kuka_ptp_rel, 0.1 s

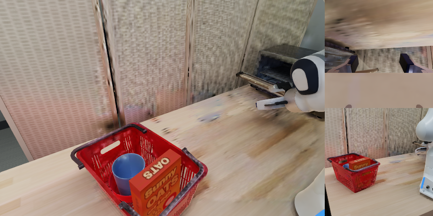R joints -17 12 -25 -157 151 133 -124, 344 -268 94, 78 -28 -56, 32 95 -1, 81. Camera 8 477 502, 72 -45 -53, -54 -84 -2

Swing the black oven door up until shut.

PTP_REL {A1 -0.03, A2 0.03, A3 -0.01, A4 -0.03, A5 -0.01, A6 0.05, A7 -0.02}
GRIP(81.8)
